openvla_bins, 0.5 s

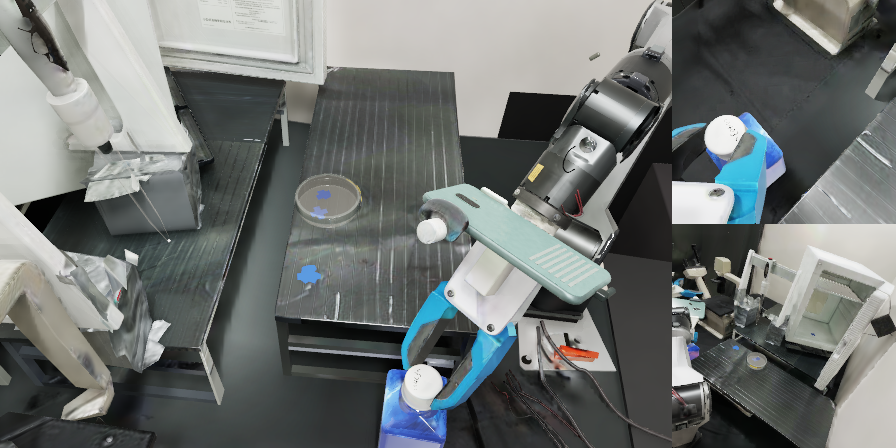R 95 160 549, -56 79 23, -59 -58 56, 37. Camera 540, 0 -69 -72

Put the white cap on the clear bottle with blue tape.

129 128 129 129 129 128 115
